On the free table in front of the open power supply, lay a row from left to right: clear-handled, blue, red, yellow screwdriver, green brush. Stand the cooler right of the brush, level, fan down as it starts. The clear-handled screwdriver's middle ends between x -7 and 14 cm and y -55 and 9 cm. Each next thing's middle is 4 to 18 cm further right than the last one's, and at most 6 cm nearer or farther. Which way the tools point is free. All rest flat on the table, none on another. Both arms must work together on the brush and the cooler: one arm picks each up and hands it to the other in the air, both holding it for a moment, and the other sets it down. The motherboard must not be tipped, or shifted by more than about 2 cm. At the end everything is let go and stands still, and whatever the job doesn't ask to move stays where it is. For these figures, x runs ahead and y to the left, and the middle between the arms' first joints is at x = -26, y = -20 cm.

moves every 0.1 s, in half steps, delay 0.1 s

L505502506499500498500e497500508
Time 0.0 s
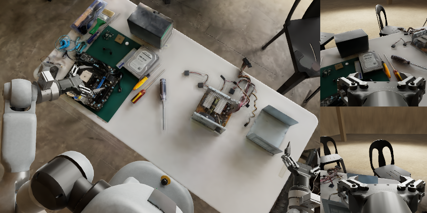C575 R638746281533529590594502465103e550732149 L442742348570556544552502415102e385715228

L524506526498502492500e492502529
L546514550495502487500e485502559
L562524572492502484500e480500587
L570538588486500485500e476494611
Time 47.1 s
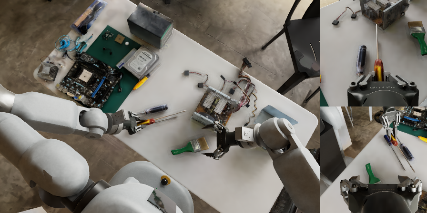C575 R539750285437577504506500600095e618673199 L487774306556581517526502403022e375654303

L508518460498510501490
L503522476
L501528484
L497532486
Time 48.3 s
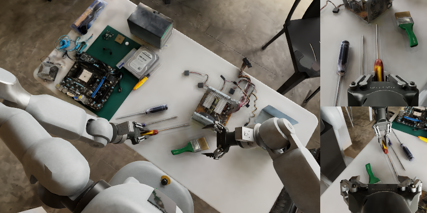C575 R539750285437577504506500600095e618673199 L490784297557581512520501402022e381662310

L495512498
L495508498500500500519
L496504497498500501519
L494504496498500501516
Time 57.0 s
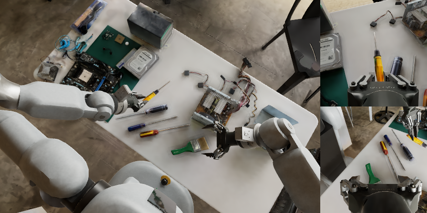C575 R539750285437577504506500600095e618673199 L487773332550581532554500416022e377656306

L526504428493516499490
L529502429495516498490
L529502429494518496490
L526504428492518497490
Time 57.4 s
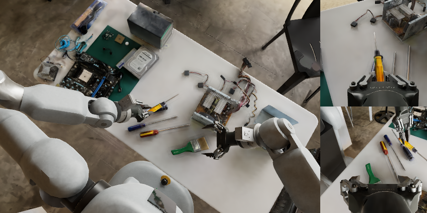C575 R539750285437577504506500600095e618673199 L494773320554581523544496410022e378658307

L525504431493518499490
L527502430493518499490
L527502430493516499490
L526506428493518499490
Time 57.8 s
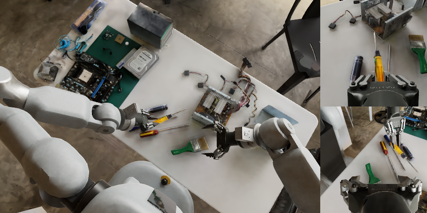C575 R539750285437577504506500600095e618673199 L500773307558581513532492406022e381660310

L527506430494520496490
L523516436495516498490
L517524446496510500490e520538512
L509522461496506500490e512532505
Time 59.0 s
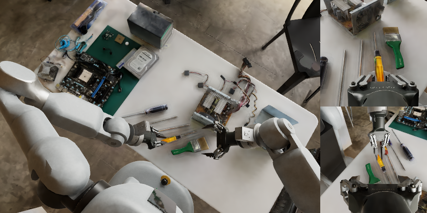C575 R539750285437577504506500600095e618673199 L508782289561580501519487403022e390673316

L495514498
L494516496
L496516497
L495512496
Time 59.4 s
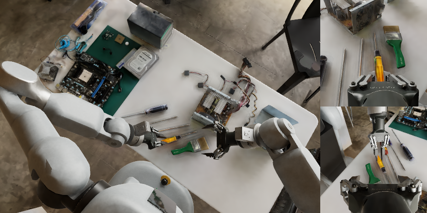C575 R539750285437577504506500600095e618673199 L508784289561579501519487403022e390673316

L495508498501500502517
L494506496501500502517
L495506494499500503514
L495506494498500501505
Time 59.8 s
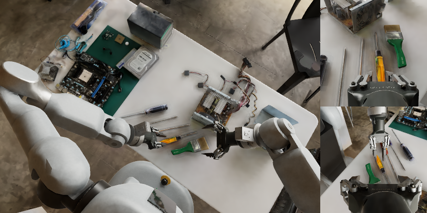C575 R539750285437577504506500600095e618673199 L508785289560580502519488403035e391674316

L495504496
L495504498
hold
hold
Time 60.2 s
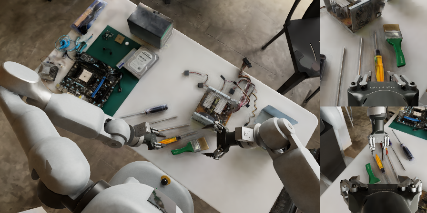C575 R539750285437577504506500600095e618673199 L508785288560580501519487403038e390673316

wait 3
L500470500
L498442501
L495426507501498497540
L481430512502494499540
L463452519503486501540
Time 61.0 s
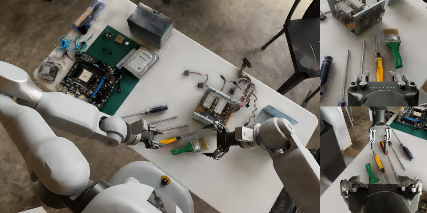C575 R539750285437577504506500600095e618673199 L504776290559581502521487403058e385667313

L454466524504480498525
L441482526503478501513
L439490525501480502505
L441490526501480502500
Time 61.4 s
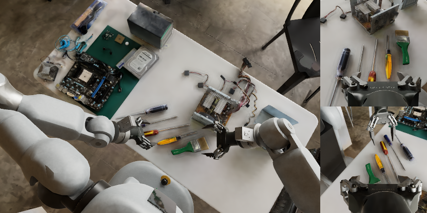C575 R539750285437577504506500600095e618673199 L494770296558581512535489407091e377656306

L439492527501480502500
L439490527501480502500
L439490527501478502500
L441490526503478501500
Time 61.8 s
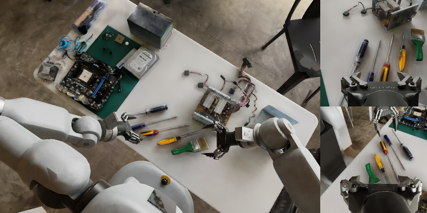C575 R539750285437577504506500600095e618673199 L480769302554581522549491413092e371646298

L439492527503480501500
L438492528501480502500e496448475
L439492529501480502500e501450479
L440492533504480503500
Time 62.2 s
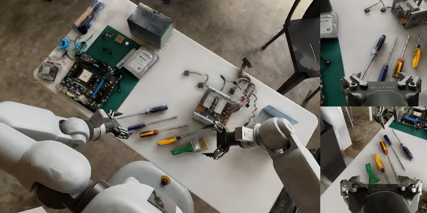C575 R539750285437577504506500600095e618673199 L467767308549582531562492422092e369636291

L438492532504480503500
L435494531501480502500
L435494531501480502500
L436492533504478503500
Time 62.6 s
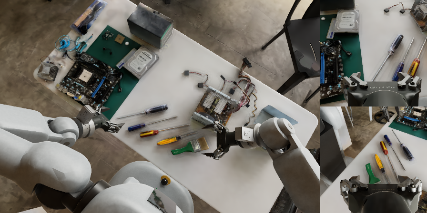C575 R539750285437577504506500600095e618673199 L455765315543582539572494431092e369628285

L437492530504478503500
L435494531503480501500
L436494533503480501500
L434494534502478504500e507474487
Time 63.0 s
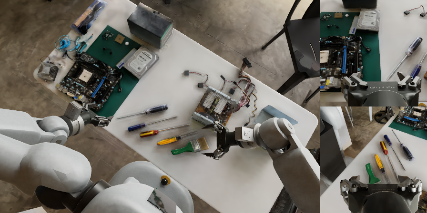C575 R539750285437577504506500600095e618673199 L441764321535581546582496443092e369622280

L439492534504480503500e508476489
L440490536504480503500
L436492533503478501500
L437494535503480501500
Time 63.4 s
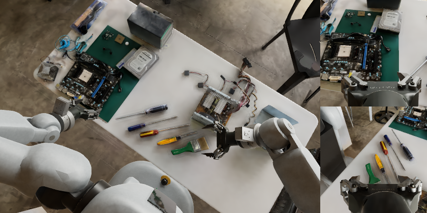C575 R539750285437577504506500600095e618673199 L428763327526581552590499457092e370617277

L434496534504480503500
L435496536504480503500
L438498532504480503500
L437500535503488501500
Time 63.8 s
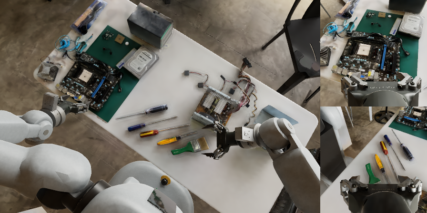C575 R539750285437577504506500600095e618673199 L415762333517581556596500471092e370615274

L437500535
L429502537e506490504
L431504536e506494508
L432504537
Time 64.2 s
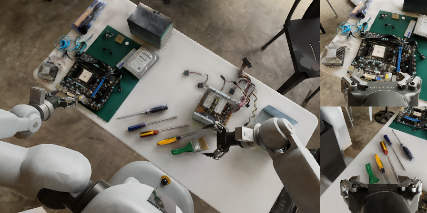C575 R539750285437577504506500600095e618673199 L402763339515581557597500474092e370614273

L432506537
L431508536
L432510535
L432510535
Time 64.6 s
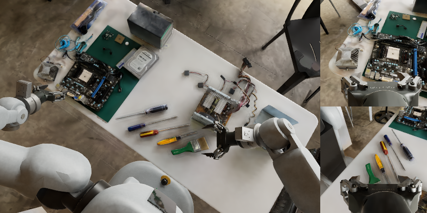C575 R539750285437577504506500600095e618673199 L389764346516580557596500474092e370615274

L432510533
L457504522
L463504519
L465506520
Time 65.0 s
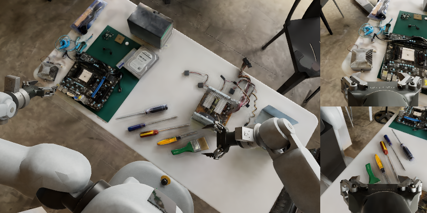C575 R539750285437577504506500600095e618673199 L378765351515580558597501474092e369618276

L457506522
L474504516
L483504511
L483504511
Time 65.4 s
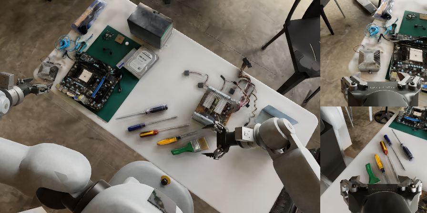C575 R539750285437577504506500600095e618673199 L372766354515580558597501474092e368620277

L480502510
L483502511
L488502508
L490502507
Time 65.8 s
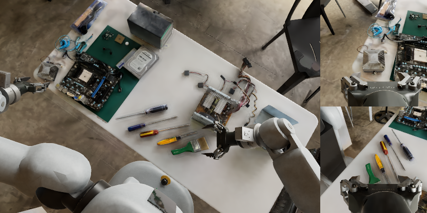C575 R539750285437577504506500600095e618673199 L369767356515580558597501474092e368621278

L492502506
L492504506
L492502506e504502512
L496502505
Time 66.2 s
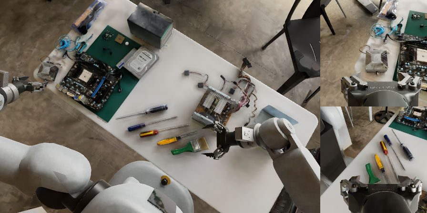C575 R539750285437577504506500600095e618673199 L367767357515580558597501474092e368622279

L500500504
L505498504
L503498505
L505498504
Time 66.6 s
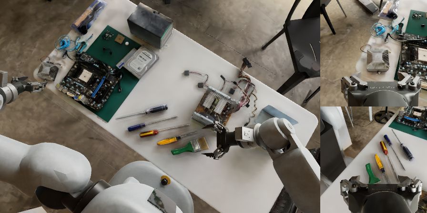C575 R539750285437577504506500600095e618673199 L366768357515580557597501474092e369622280

L502500504
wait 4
L504518516
L508536529
L511546535
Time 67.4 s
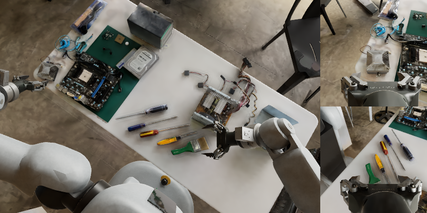C575 R539750285437577504506500600095e618673199 L367770359515580558597501474092e369624282

L504546534498498501500
L499542530
L500536527
L498530521
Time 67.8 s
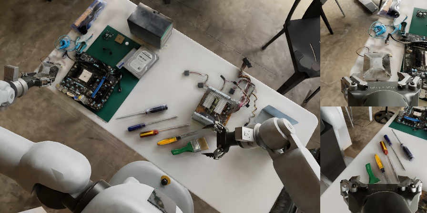C575 R539750285437577504506500600095e618673199 L369779366515580558597500474092e369633288

L499528516
L496516506501498502460
L496506500501500502460
L497502495498500501460
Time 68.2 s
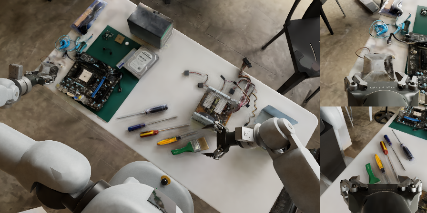C575 R539750285437577504506500600095e618673199 L369783370514580558597501475078e369637292

L500502496498500501460
L500502496498500501460
L500502496500500500460
L501482497
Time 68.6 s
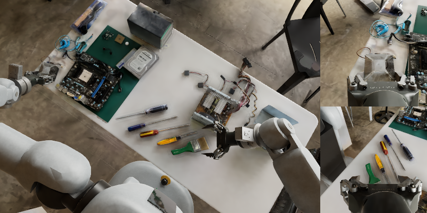C575 R539750285437577504506500600095e618673199 L369783370514580558597501475074e369636291

L502462499
L505446509
L507446510
L508448507
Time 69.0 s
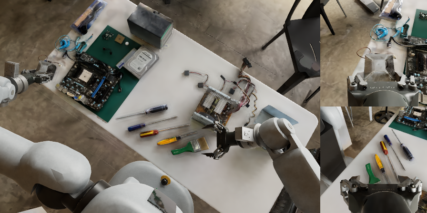C575 R539750285437577504506500600095e618673199 L369775369514581558597501475074e368631287

L505448506
L505470506
L505490504
L505498502
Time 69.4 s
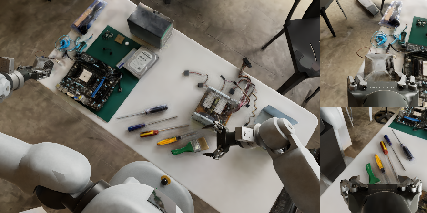C575 R539750285437577504506500600095e618673199 L369768370514580558597501475074e368626282

L504498503
L502498504
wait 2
L523488488
L545476474
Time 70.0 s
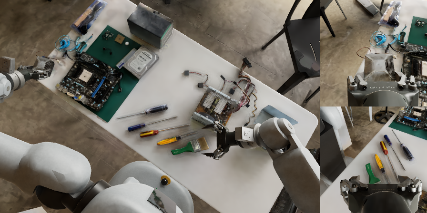C575 R539750285437577504506500600095e618673199 L370768370514580558597502475074e368626282

L566476466
L569478464
L568482463
L566484462
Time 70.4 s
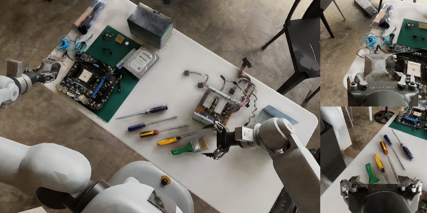C575 R539750285437577504506500600095e618673199 L381762364513580558597502475074e368620277

L569488460497506499490
L570488462499510498490
L568490463499514498490
L566494462499520498490
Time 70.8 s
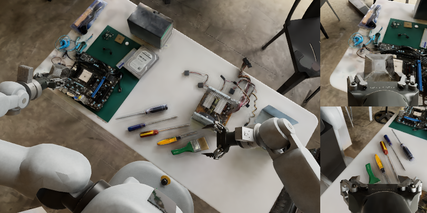C575 R539750285437577504506500600095e618673199 L394760356516580557595502470074e369616274

L565498464499522498490
L564500463499520498490e511488512
L565500464500520500490e510490515
L566504462500520500490
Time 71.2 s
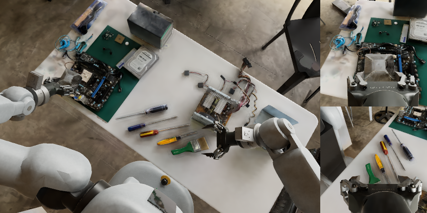C575 R539750285437577504506500600095e618673199 L406759349525580554590501456074e371614275

L567504463499520498490
L566504462499522498490
L564504463500520500490
L564504463500520500490
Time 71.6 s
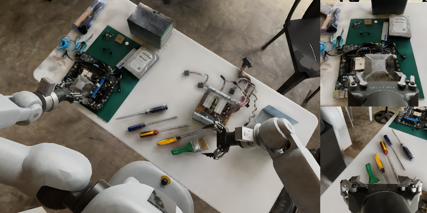C575 R539750285437577504506500600095e618673199 L419760342533581549582502443074e372614277

L568504463499522498490
L564504463499520498490
L566504462499520498490
L566504462497520499490
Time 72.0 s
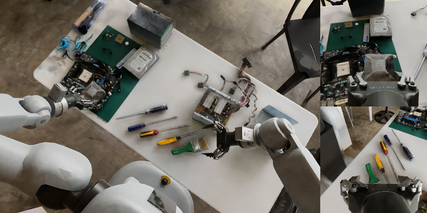C575 R539750285437577504506500600095e618673199 L432761335540580544573502431074e372615280

L566504462498520501490
L564502463500522500490e506510524
L567502459499522498490e507512526
L564502463499520498490
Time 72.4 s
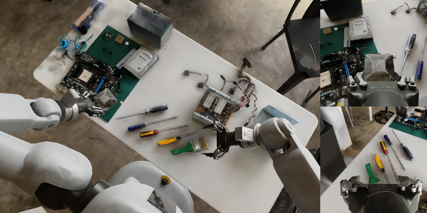C575 R539750285437577504506500600095e618673199 L444761328546581537561501421074e372617283

L566504462499520498490
L564504463500520500490
L564502463500520500490
L566500462499522498490
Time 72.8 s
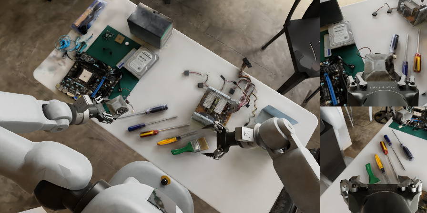C575 R539750285437577504506500600095e618673199 L457762320551581530549502413074e372622288

L566502462499522498490
L564502463500520500490
L566500462500520500490
L568500461499522498490
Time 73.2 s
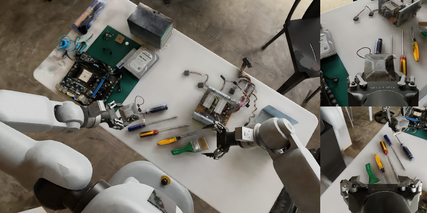C575 R539750285437577504506500600095e618673199 L469763313554581521535501406074e372629292

L567500463499522498490
L565500464499522498490
L567498463501520497490
L565500464501520497490
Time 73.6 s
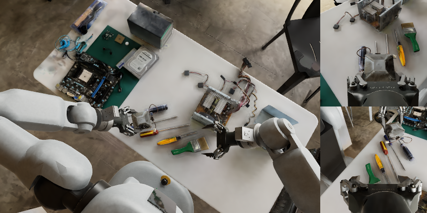C575 R539750285437577504506500600095e618673199 L482764305557581512520501402074e372639297

R477500507 L566498462499522498490
R455500514 L565498464500522500490
R462498508 L540498482502512499490
R467498506499500503500 L535498484501510497490
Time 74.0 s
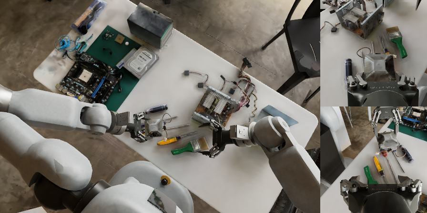C575 R534750286437578504507500600095e617674202 L494765298559581504506501400074e375651303

R467500510 L536502479500512500490
R463500510 L541500479499512498490
R476498506 L524498490502508499490
R480498506 L519500493502506499490
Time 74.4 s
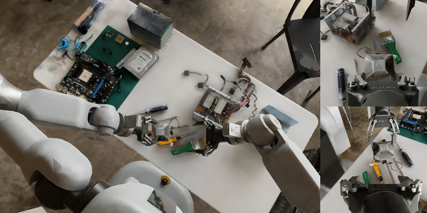C575 R529750288437577504507501600095e616675205 L500765294559581499498501400074e377659306

R479498507 L520500492500506500490
R478498505500502500500 L522498491500506500490
R481498503 L518498495500506500490
R483498502 L515500494
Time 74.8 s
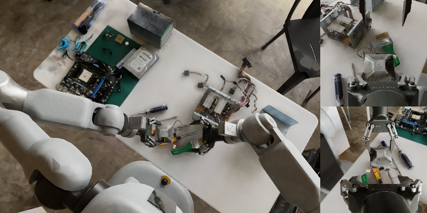C575 R526750289437578505509501600095e616676207 L504765292559581497494501400074e379663308

R486498503 L513500498502502499490
R487498505 L512500496502504499490
R487498505 L511498495
R487498505 L511498495500504500490
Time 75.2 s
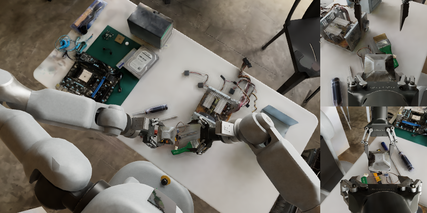C575 R524750289437578505508501600095e615676208 L506765291559581496491501400074e380665309

R492498502 L508498498
R494498501 L504500500
R496498500 L503500501
R496498500
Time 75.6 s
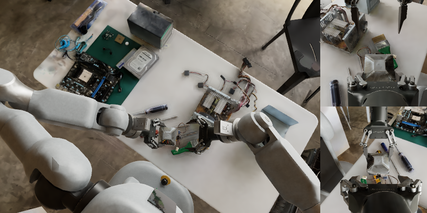C575 R523750290437577505508501600095e615677209 L507765290559581495490501401074e381666309

R496500500
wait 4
R483516502
R468534503
R462544500
R469542500
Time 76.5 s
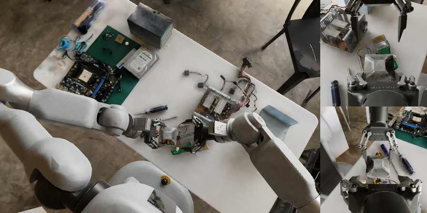C575 R518754290436577505508500600095e614679211 L507765290559581495490501401074e381667309

R479532502
R485526501
R487524502
R487522500
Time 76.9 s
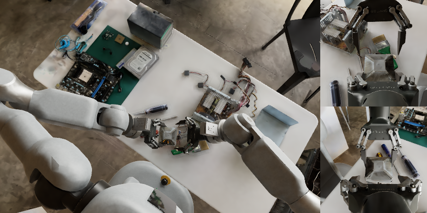C575 R513759291436577505508501600095e611683214 L507765290559581495490501401074e381667309

R491518500
R497512499
R498512501
R496516502
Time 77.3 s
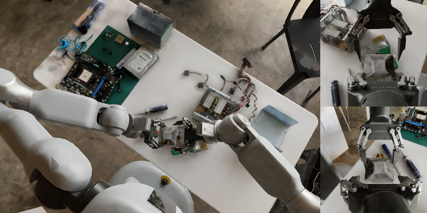C575 R511762291436577505508501600095e610684215 L507765290559581495490501401074e381667309

R494518501
R496516500
R497512499
R502508499500500500460
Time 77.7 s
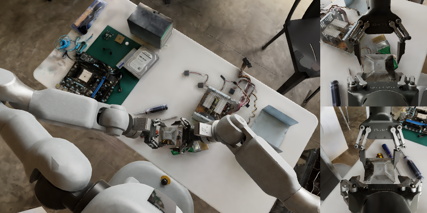C575 R509764291436577505508501600095e609686216 L507765290559581495490501401074e381667309

R504506500500500500460
R505504502502500499460
R504504500499500498460
R506504499499500498460
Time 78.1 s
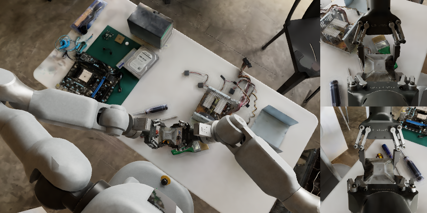C575 R509764291436577505508500600074e609686216 L507765290559581495490501401074e381667309

R505504497499500498460
R504504498
R504504498
R504504498
R504504498
R504504498
R504504498
R504504498
R504504498
R504504498
R504504498
R504504498
R504504498
R504504498
R504504498 L500500500500500500519
R504504498 L500500500500500500519
